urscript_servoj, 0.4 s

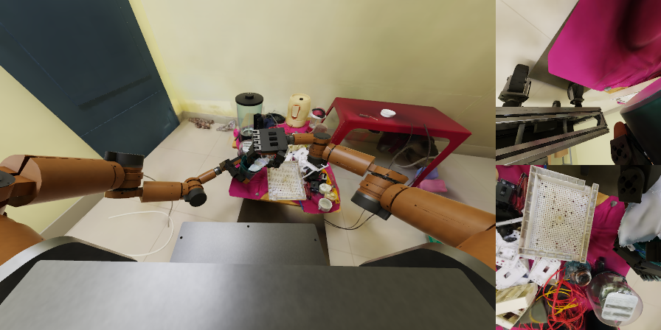R joints 151 -82 42 34 -36 53 -116, 581 -54 172, 0 8 -100, -53 -85 -7, 18, tips -90 -78 144, -106 -120 132, -61 -112 132, -37 -90 43, -19 -109 34. L joints -131 -82 -17 48 114 -37 -38, 560 -7 84, -65 -65 -40, 76 -50 -42, 44, tips -98 53 164, -120 140 136, -77 139 145, -37 90 41, -18 108 33. Torso joints 19. Base. Camera 97 -2 694, 67 1 -74, 2 -100 0
servoj([2.6370, -1.4385, 0.7307, 0.5854, -0.6262, 0.9217, -2.0189]) # right
rq_move(224) # right
set_thumb([-0.090, -0.078, 0.144]) # right
set_index([-0.106, -0.120, 0.132]) # right
set_middle([-0.061, -0.112, 0.132]) # right
set_ring([-0.037, -0.090, 0.043]) # right
set_little([-0.019, -0.109, 0.034]) # right
servoj([-2.2904, -1.4327, -0.2894, 0.8302, 1.9830, -0.6520, -0.6693]) # left
rq_move(181) # left
set_thumb([-0.098, 0.053, 0.164]) # left
set_index([-0.120, 0.140, 0.136]) # left
set_middle([-0.077, 0.139, 0.145]) # left
set_ring([-0.037, 0.090, 0.041]) # left
set_little([-0.018, 0.108, 0.033]) # left
set_torso([0.019])
set_base([0.000, 0.000, 0.0000])

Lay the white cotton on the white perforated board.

servoj([2.7077, -1.3873, 0.7057, 0.6618, -0.6428, 0.8915, -1.8889]) # right
rq_move(230) # right
rq_move(191) # left
set_middle([-0.078, 0.139, 0.145]) # left
set_little([-0.018, 0.109, 0.033]) # left
set_base([0.000, 0.000, 0.0009])
